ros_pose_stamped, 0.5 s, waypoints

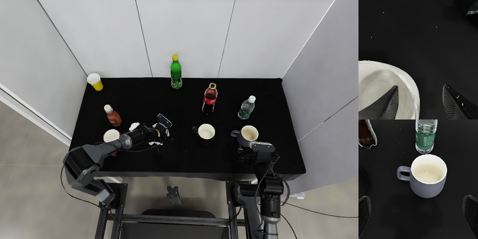R 151 -325 193, 78 -8 -63, -9 -100 1, 98. L 266 42 65, 32 -36 -88, -67 -74 6, 45. Camera -120 -35 977, 47 2 -88, -1 -100 -2
right_pose: {position: {x: 0.1505, y: -0.3252, z: 0.1930}, orientation: {x: 0.901, y: -0.037, z: 0.432, w: 0.025}}
right_gripper: {position: 0.0976}
left_pose: {position: {x: 0.2664, y: 0.0417, z: 0.0646}, orientation: {x: 0.908, y: -0.339, z: 0.219, w: 0.116}}
left_gripper: {position: 0.0452}

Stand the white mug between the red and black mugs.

right_gripper: {position: 0.0984}
left_pose: {position: {x: 0.2486, y: 0.0634, z: 0.1116}, orientation: {x: 0.894, y: -0.377, z: 0.209, w: 0.126}}
left_gripper: {position: 0.0459}
